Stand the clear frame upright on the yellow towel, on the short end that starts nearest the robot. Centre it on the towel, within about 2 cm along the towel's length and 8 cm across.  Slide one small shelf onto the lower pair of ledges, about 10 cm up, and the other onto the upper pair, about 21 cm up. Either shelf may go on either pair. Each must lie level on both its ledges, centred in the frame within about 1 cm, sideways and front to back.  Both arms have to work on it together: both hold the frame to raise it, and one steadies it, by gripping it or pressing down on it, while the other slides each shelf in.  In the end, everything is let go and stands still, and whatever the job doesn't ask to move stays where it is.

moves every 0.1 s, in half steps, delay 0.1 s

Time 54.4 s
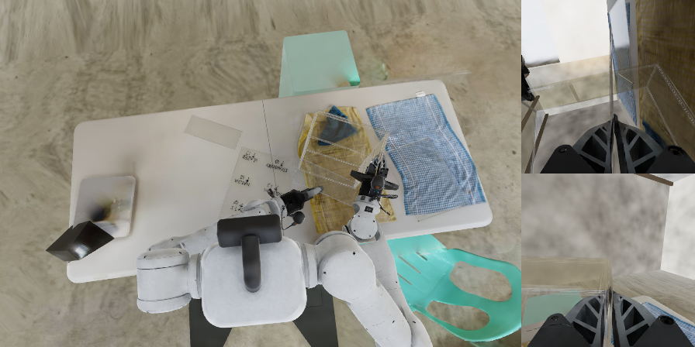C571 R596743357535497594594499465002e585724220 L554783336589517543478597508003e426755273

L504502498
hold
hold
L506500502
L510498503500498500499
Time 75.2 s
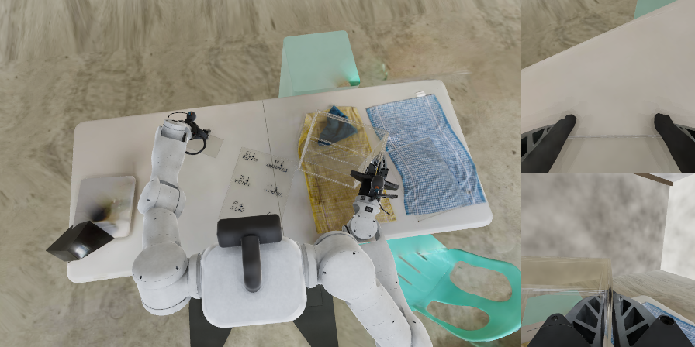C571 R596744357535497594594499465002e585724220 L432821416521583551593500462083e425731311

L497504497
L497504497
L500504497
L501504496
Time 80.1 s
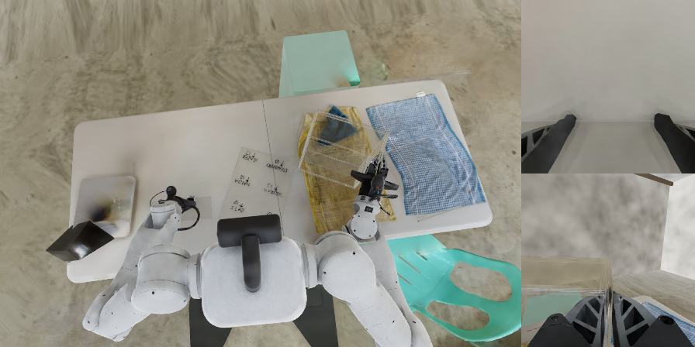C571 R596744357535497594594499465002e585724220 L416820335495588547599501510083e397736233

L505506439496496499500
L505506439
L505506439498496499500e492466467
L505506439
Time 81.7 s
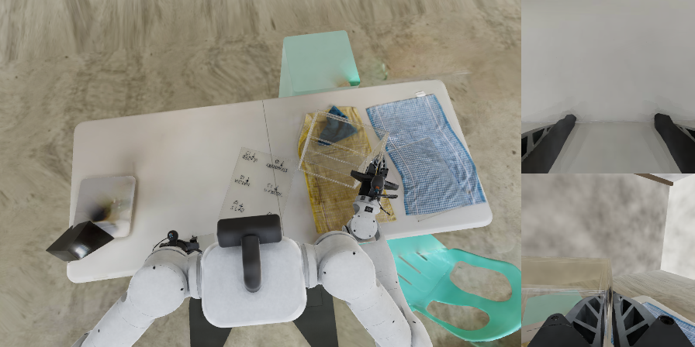C571 R596744357535497594594499465002e585724220 L420820296491588546598500519083e397714210

L507504467
L509504468e494486498
L508504470e493484499
L505504478
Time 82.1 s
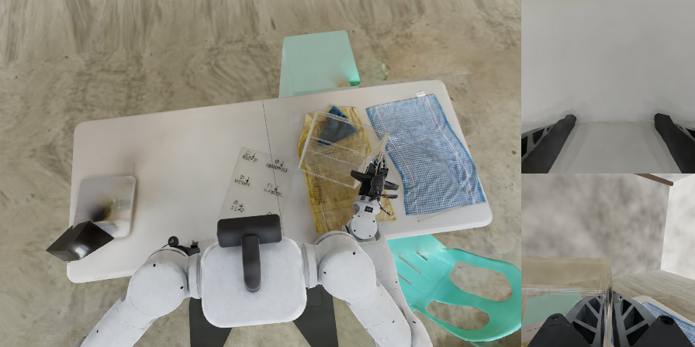C571 R596744357535497594594499465002e585724220 L421820291490588546598501520083e397711208

L507504480498498499500
L505504478
L505506478
L506504481
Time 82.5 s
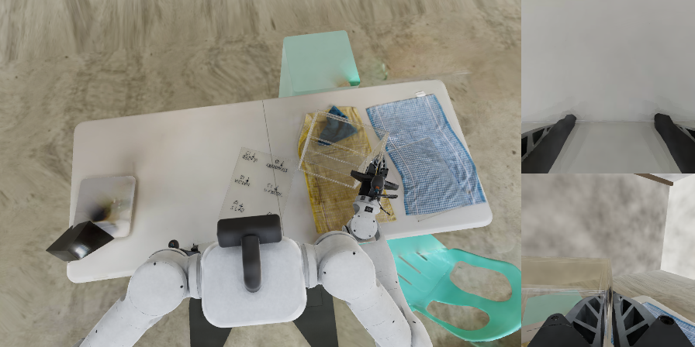C571 R596744357535497594594499465002e585724220 L421820288490588546598501521083e397709208

L507504480
L507504477
L507504480e490492505
L505504485e491496508
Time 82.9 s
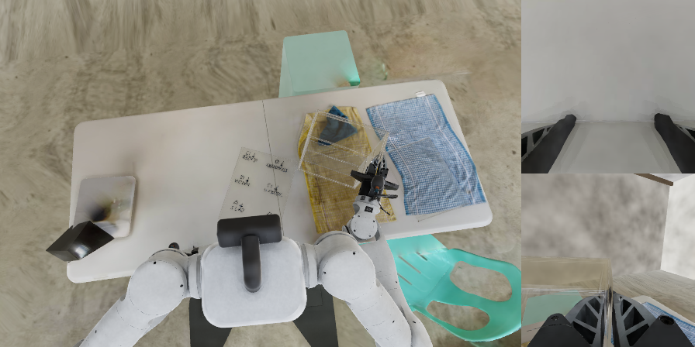C571 R596744357535497594594499465002e585724220 L422820286489588546598501521083e397708207

L502504491
L504504493
L504504493
L504504493
L504504493
L504504493
L504504493
L504504493
L504504493
L504504493
L504504493
L504504493
L500500500
L499496507
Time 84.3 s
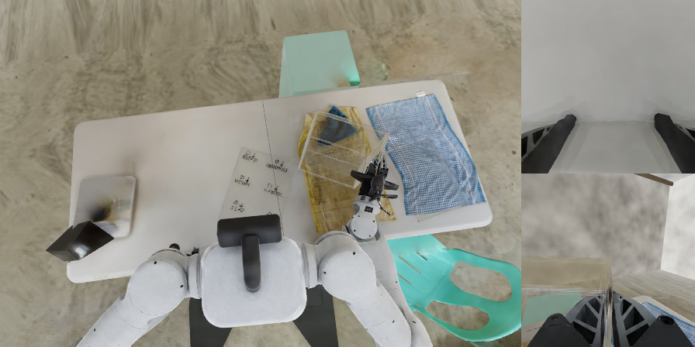C571 R596744357535497594594499465002e585724220 L422820285490588546598500521083e395707208

L498474509503508505500
L498452511512518513500
L501460496515526516500
L501474480515528516500e469462524
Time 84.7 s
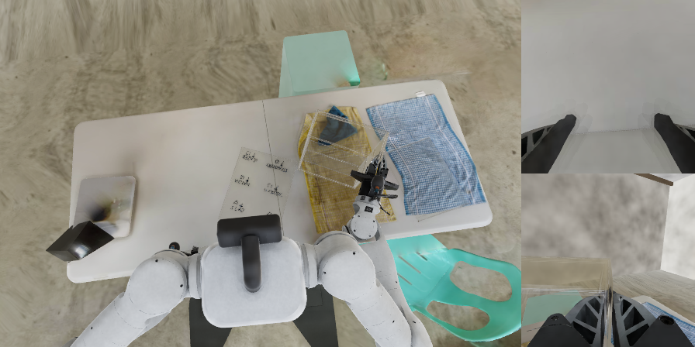C571 R596744357535497594594499465002e585724220 L422814288488585552599506513083e393704209

L503484463514528517500e469464526
L504486453514530517500
L505490449514528517500
L503492444514528517500
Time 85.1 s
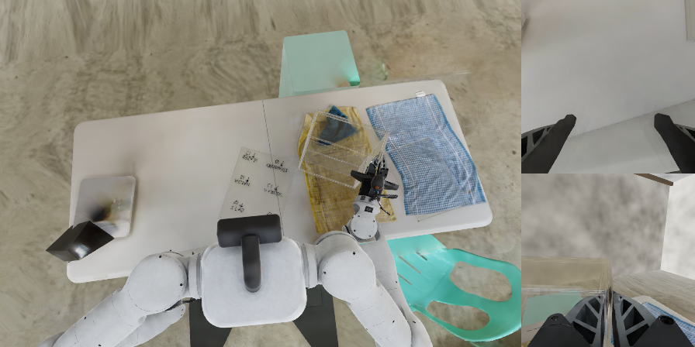C571 R596744357535497594594499465002e585724220 L422809284490576564599516496083e389697212

L503496447514528517500e479498527
L501500450514528520500e478510531
L504502464516530519500
L503502469517528517500
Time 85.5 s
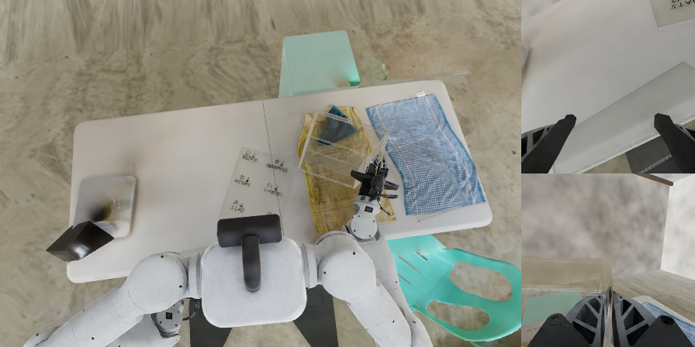C571 R596744357535497594594499465002e585724220 L423807273495565575591533477083e386697216

L505502467517526517500e502522504
L506504466517526517500e499528510
L510506469517530517500
L509506471518528518500
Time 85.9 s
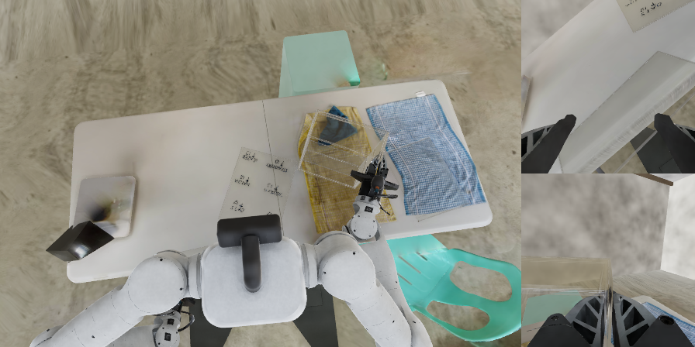C571 R596744357535497594594499465002e585724220 L424807266504555584580548465083e387701215

L508504472518526518500
L507506474518526518500e507528501
L504506480517526517500e505530507
L509506487517528517500
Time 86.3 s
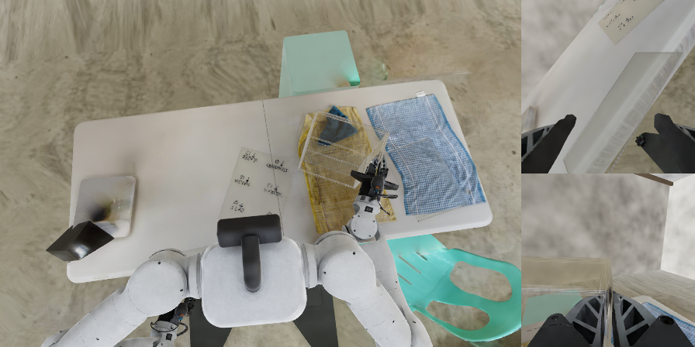C571 R596744357535497594594499465002e585724220 L426808261515544589565564458083e390705214

L504506493518528518500
L501508496518528518500
L497512500518526518500
L499514502518526518500
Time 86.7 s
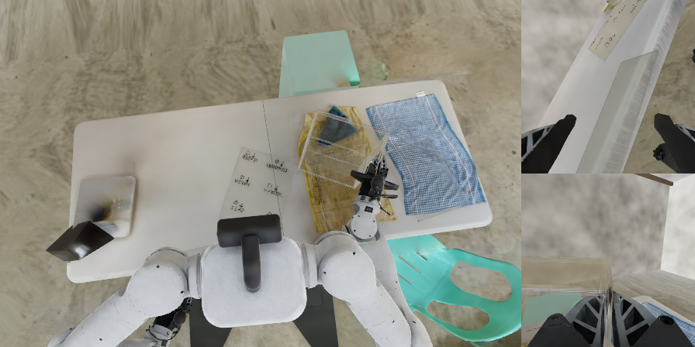C571 R596744357535497594594499465002e585724220 L427809259528535589546577455083e391710214

L500518503518528518500
L499520504518528518500
L498524506520526520500
L500526506518526518500e520538504
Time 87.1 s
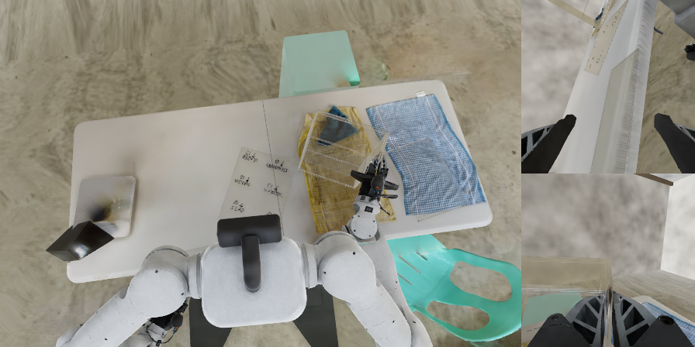C571 R596744357535497594594499465002e585724220 L428812258543528586526588459083e393716216

L501528508518526518500e520540507
L495528512518524518500
L492518528512514510500
L490506539503504503500
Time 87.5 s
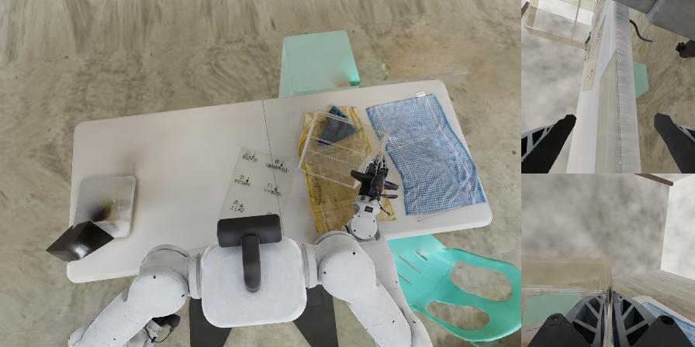C571 R596744357535497594594499465002e585724220 L428817260555523580508594467083e396723217

L493502536
L495500525
L494488529
L490476539
